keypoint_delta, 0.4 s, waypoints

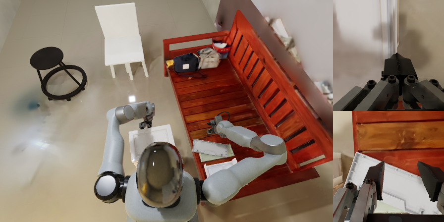R 363 1327 584, -6 95 32, 98 0 19, 46. L -122 1366 588, 4 97 -24, -19 24 95, 0. Camera 1522, 1 86 50, 100 -1 0

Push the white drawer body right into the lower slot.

R598529417495495509504495510 L507503464507490463507484465
